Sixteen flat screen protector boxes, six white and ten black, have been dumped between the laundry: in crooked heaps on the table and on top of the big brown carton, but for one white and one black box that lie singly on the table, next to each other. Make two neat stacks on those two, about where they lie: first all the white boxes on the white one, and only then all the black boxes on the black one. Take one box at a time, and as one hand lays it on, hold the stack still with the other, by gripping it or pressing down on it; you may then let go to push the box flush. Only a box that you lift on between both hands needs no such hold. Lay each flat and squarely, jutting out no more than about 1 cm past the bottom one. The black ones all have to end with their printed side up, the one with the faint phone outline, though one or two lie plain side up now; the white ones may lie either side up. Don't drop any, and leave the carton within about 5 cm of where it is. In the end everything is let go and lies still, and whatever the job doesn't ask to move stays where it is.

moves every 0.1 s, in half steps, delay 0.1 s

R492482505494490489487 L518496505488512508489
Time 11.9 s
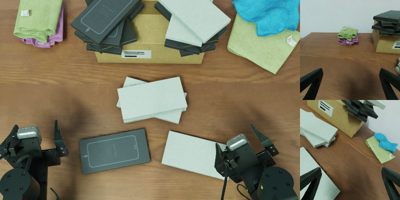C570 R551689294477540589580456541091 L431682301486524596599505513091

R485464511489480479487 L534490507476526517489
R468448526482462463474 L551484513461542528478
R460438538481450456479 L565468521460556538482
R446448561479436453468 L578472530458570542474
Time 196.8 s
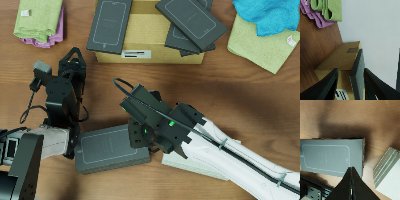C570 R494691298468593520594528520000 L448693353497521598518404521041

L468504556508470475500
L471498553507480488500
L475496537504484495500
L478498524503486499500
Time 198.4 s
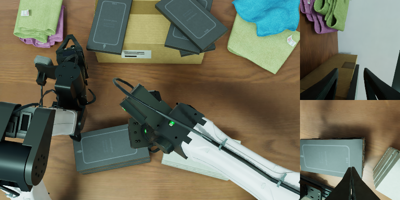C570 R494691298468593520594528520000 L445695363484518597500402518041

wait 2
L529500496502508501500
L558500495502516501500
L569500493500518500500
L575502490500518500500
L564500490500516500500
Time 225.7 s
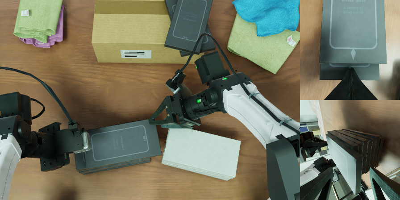C570 R505695305416551482551586508055 L455699290551586507518497402000

R544510513546458492500 L492418516512500502500
R529512507564442490500 L491428518514502503500
R518514505573436490500 L494442517514502503500
R515512501575434488500 L492462514512502502500
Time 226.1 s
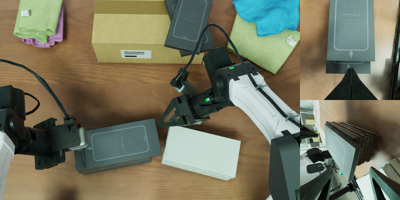C570 R510693304420556477548582532055 L455690290551586507518497402000

R515510499576432486500 L493472512510502502500
R517522494572434485500 L494478510510502502500
R521530491568436485500 L494478510510502502500
R522530493569436484505 L494480510510502502500
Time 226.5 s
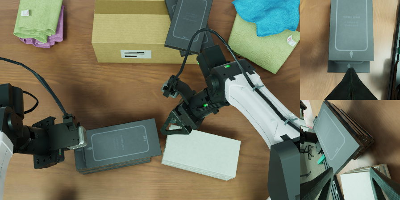C570 R510694302431568475531559574055 L455688290551586507518497402000

R523530492567434483505 L493480512510502502500
R519526495567434481500 L495484509507502503500
R514522497565436482500 L496490505
R511530494566438480500 L497496501
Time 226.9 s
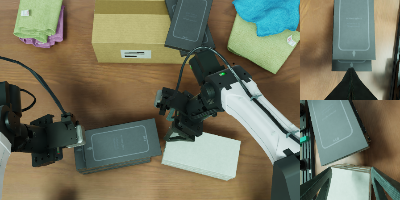C570 R510696301442579480505528596059 L454686291551586509517500401000

R507538492564438480500
R512534492544456481500
R518526498524474483500
R520518503511490487500
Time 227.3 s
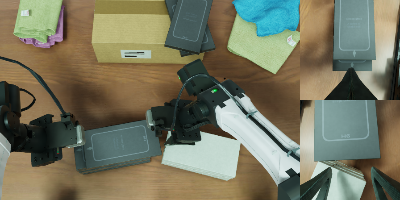C570 R509698299449585488482504598059 L454686291551586509517501401000

R516514504506496490500
R514512503504498491500
R514512503501500492500
R510510502500500494500
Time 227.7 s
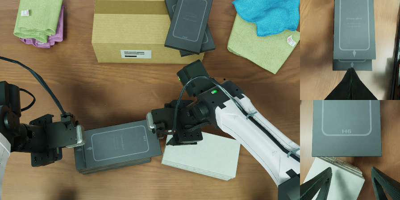C570 R510699299451587489479500598059 L454686291550586509517501401000

R508508501
R507508498
R505506498
R503504499
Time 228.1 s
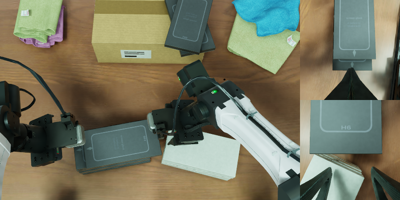C570 R511700300453588490479500598059 L454686291550586509517501401000

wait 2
R490498505500502500500
R479494509500504500500
R476496508
R470494506
R464490510501506503500
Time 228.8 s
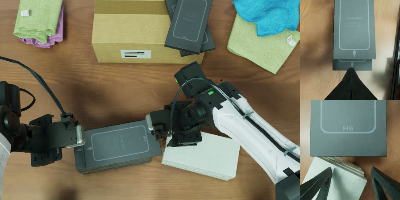C570 R510701299454588489479502598059 L454686291550586509517501401000

R461490513501506503500
R462488515501506503500
R465488512
R469486509
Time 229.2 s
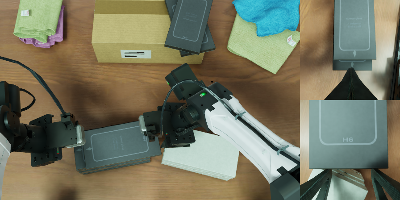C570 R506701298454588488480503598059 L454686291550586509517501401000

R469486507
R473486509503502503500
R471486508
R469486507
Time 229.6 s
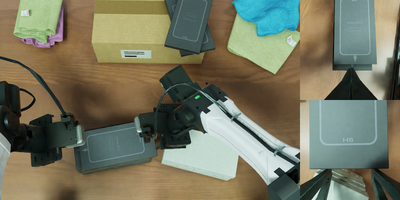C570 R504701297455588488480503598059 L454686291550586509517501401000

R473488509
R479488511
R484488513
R484486513
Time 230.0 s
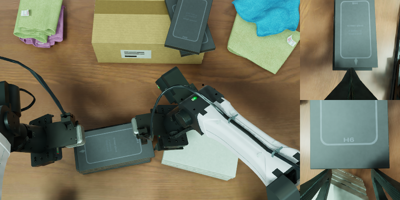C570 R502701297455588488480503598059 L454686291550586509517501401000

R484486513
R484486513
R487490510
R492494505
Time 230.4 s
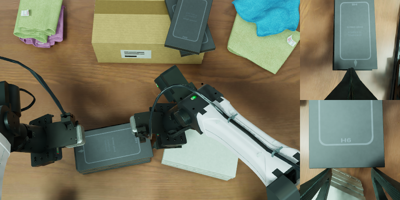C570 R501700298454588489480501598059 L454686291550586509517501401000

R495498502
hold
hold
hold
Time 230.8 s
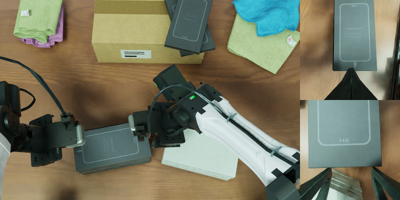C570 R500700298453588490481501598059 L454686291550586509517501401000

hold
R516488504 L504496495499498491500
R533478509 L506492490499498485500
R539464511502504501500 L511486489502500479500
R541452516505506504500 L515484489505504476500
R533454526506528507500 L516488493507506481500
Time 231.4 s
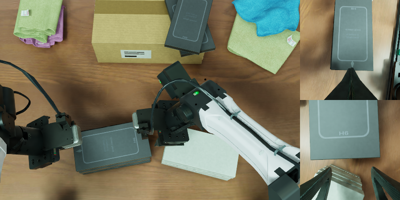C570 R503698299455588489482503598059 L454685290554583509520498402000

R528462534506548507500 L514492497507506488500
R515470544501576509495 L511498498505506493500
R512478546495596513495 L510500497502504494500
R515486549488610519492 L508500497502504494500
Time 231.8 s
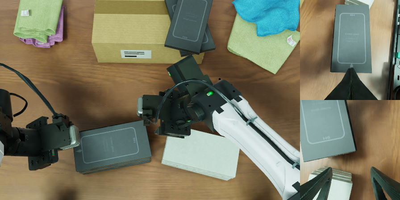C570 R504691306448585506505496600056 L454683290558581511520499402000

R519490550486616525495 L508500497502504494500
R519496550484620530493 L505502498
R519502550484620535495 L503504497
R522512549482618540493 L501504496
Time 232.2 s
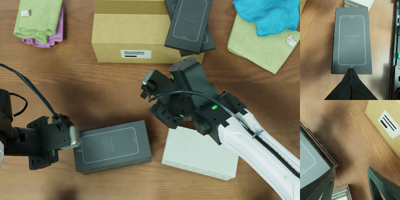C570 R502687317445576536556501583047 L455683290560579511518500402000

R525520551485618545495 L501506496
R527518551486616553493 L501504496
R530518550488612558495 L501504498
R534520550491610563494
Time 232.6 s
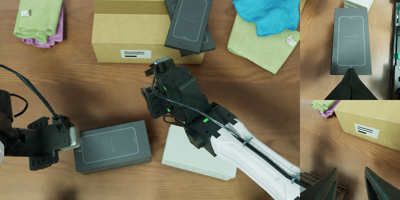C570 R500685327451561562586525544039 L455683290560579511518500402000

R540522547496606567500
R540524546499602570494
R543526544502600574495
R536516546506596579500
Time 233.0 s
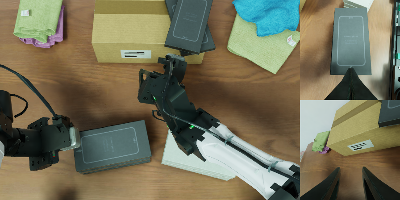C570 R499683336465543583581559504031 L455683289560579511518500402000

R529504548512594584500
R523508539518590586500
R519508533524586588500
R525518525523578580500
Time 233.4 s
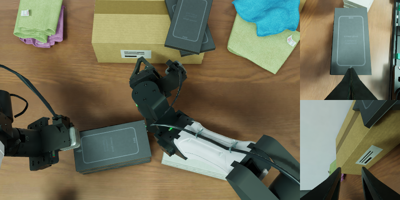C570 R497685343487526596544588482030 L455683289560579511518500402000

R529524524521570573500
R543516538517556550500
R554510549512542530500
R554504549506528513500
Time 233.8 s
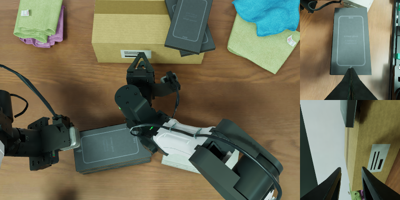C570 R496689348507516598506598483030 L455683289560579510518500402000

R552502548502520505500
R541502533500514500500
R530506518499510497500
R522508509500508496500
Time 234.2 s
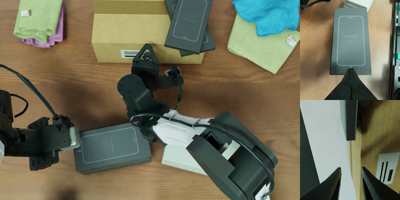C570 R500688354513514598499599486030 L455683289560579510518499402000

R523510507498506495500
R523508507498506495500
R523506507498506495500
R519506505498506495500
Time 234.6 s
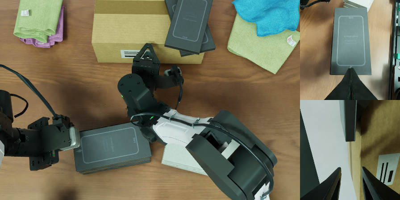C570 R500689354514514598499599486030 L455683289560579510518499402000

R515506501498504495500
R509504499
R507504498
R507504498
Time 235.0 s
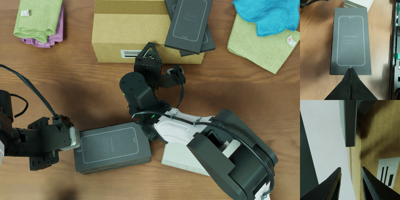C570 R502689355516515598500599485030 L455683289560579510518499402000

R504502500
R503502499
hold
hold
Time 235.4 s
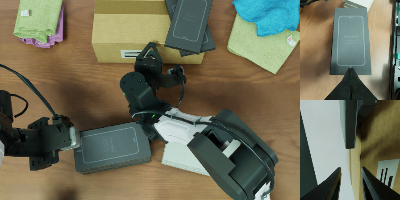C570 R502689355516515598500599485030 L455683289560579510518499402000

hold
R521502508500506500500
R540502518500510500500
R551502524500512500500
R552502522500512500500
R543502517500510500500
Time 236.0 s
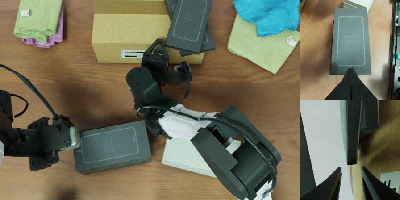C570 R508689358522515596500599485030 L455683289560579510518499402000

R537502514500508500500
R530502512500506500500
R524502509500506500500
R512502502
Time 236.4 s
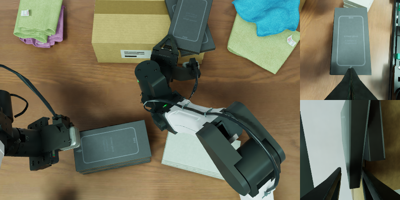C570 R515689361527515595499599485030 L455683289560579510518499402000

R504502500
hold
hold
R500486494501498503486
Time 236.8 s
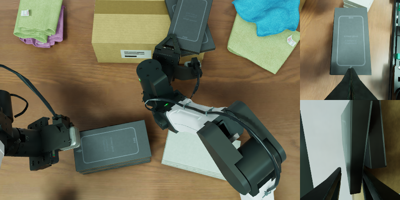C570 R516689361528515595499599485030 L455683289560579510518499402000

R498470489501496503486
R495450496505498504492
R490426505510498508500
R491428507510498508483
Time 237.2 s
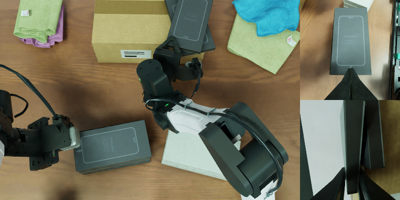C570 R516689360528516595501599483017 L455683289560579510518499402000

R493428508510498508483
R494444504506496507486
R495458502505496504488
R495444502507496505488
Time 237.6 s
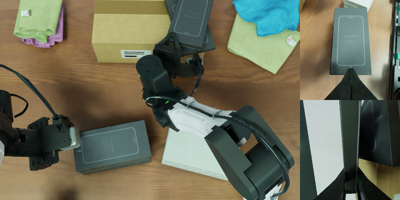C570 R516684361529515595500599484013 L455683289560579510518499402000

R495430502509496504488
R493412502510492502490
R490394505511488500490
R479390498498468495490
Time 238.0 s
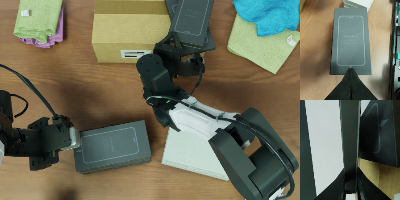C570 R517681360528516595503598482012 L455683289560579510518499402000

R469392492487452490490
R459398480478432489490
R446404473473420492490
R438410461472410495490
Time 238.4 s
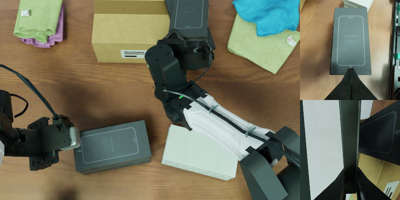C570 R517674357512531594519593467012 L455683289560579510518499402000

R430410454473404503490
R426416437477396508490 L499526502
R425418428480394512490 L499552504
R430422409485390516490 L500556500
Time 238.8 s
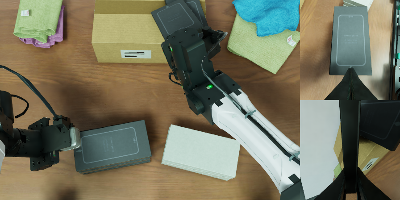C570 R514669348473555579541581457012 L455687290560579511518500402000

R433426395489388517490 L501546496
R444448369491386522490 L501530498
R449470349491384524490 L500522500
R459476334499386532490 L499516502
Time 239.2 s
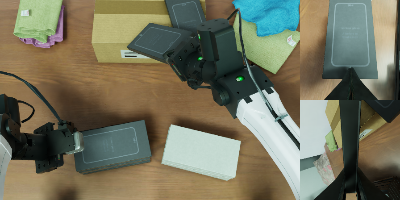C570 R511667335443563552554577466012 L455693289561579510518498402000

R465480324505388538490 L499514502
R469490319509396544490 L499512502
R473486326517404551490 L499512502
R471488347523420552490 L499510502
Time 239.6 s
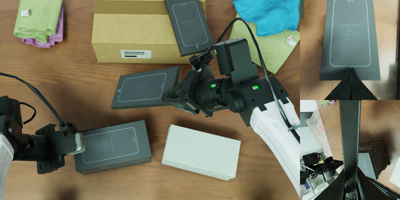C570 R509672309420558512557581485012 L455696289561579509518498402000

R467490369525434551490 L500512500
R461496401516452541490 L500510500501500503500
R460494437514468531490 L500508500
R469484462508482523490 L498508499
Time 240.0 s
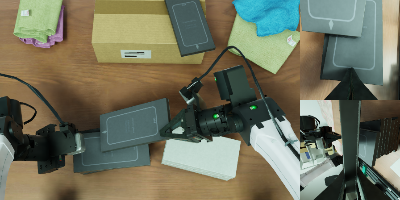C570 R507677293411544492544590506012 L455696289561579510518499402000

R479476471502488518490 L498508499
R485472477499490513490 L498506499
R486472480499492513490 L498506499
R486472480499492513490 L498506499
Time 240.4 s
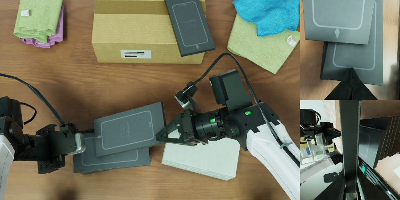C570 R505678292410542490541591509012 L455696289561579510518499402000

R486472480499492513490 L498506499
R489474483499492513490 L498506499
R494482489499496508490 L498506499
R496490494 L498506499
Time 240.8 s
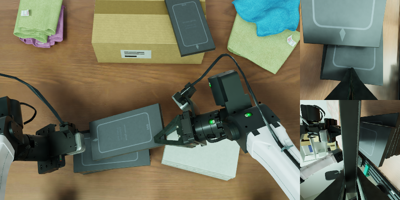C570 R504676290409538487537592510012 L455696289561579510518499402000

R499496497 L498506499
L498506499
L498506499
L498506499
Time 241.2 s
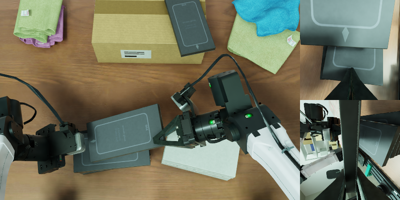C570 R504674289408537486535593510012 L455696289561579510518499402000

L498506499
R509488516502506501490 L497496503502500501500
R518472531504510501490 L495486509
R531466542504518501490 L498476506504502501500
R542462557506524500490 L502468505507504505500
R550464560506526500490 L515454501507502509500
R555468562506528500490 L528440500510500513500
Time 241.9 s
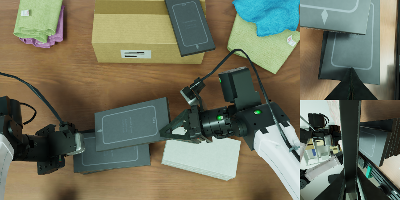C570 R508672294407537494536593506012 L456695288561579508518497402000

R547476550506522500490 L547452490511496517500
R534480539506516500490 L561470481507492520500
R525482529506512500490 L561486474501486520500
R517482522506508500490 L560498467498478516500
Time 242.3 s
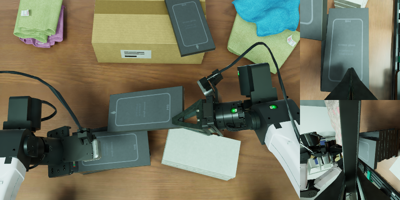C570 R515671299407537504537593501012 L466688285554583511511506401000

R512482518506506500490 L560504467501474515500
R509482514506504500490 L560502467503472514500
R508484514506504500490 L555508470507466509500
R508484514506504500490 L547516478510462506500
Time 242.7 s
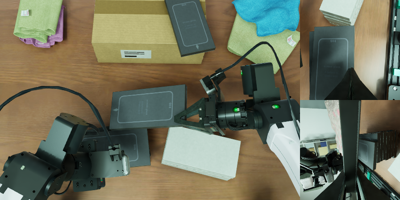C570 R516671300407537505537593501012 L479688278549586515510511401000

R508484514506502500490 L536518484511460504500
R506486513 L518512498509464504500
R503492508 L505518508508468501500
L503520514509474499500
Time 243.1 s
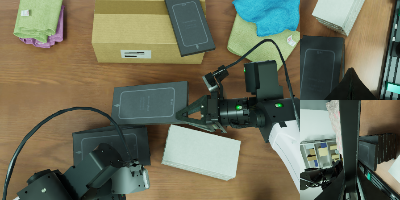C570 R516669302407537508537593502012 L487691273545586523519516403000

L505522508509482499500
L505516508509486499500
L503510508506488500500
R498502499 L500508511506490500500
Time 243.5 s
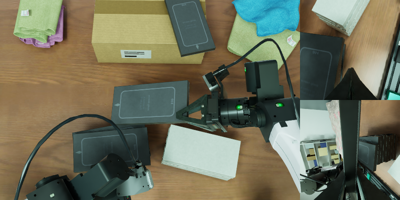C570 R517669302407537508537593503012 L488695272543586528526518405000

L501508513507494498500
L499512513505496498500
R498504499 L500514511
L501510509
